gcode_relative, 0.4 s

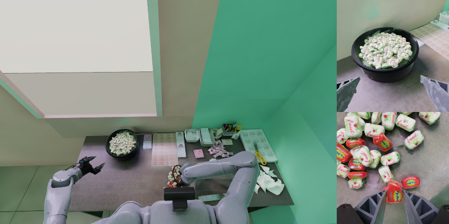R 236 -82 54, 0 1 -100, 48 -88 -1, 18. L 360 493 202, 70 -41 -58, -52 -86 -2, 83. Camera -56 46 1220, 63 -2 -77, -2 -100 1

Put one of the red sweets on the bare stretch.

T1 G91 G1 X9.1 Y-99.1 Z-0.9 A0.3 B-0.1 C11.4 S0.0
